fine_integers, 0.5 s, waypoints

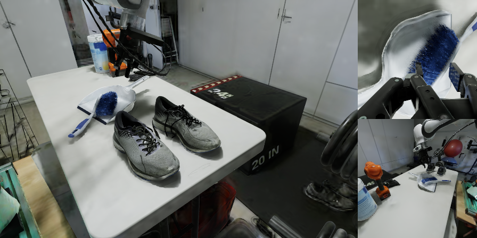R 527 137 150, -38 2 -92, -92 3 39, 41. Camera 145 -606 436, 57 63 -53, 73 -68 -3
52696,13657,15003,19736,-20492,-4210,4110

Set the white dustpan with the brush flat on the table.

done
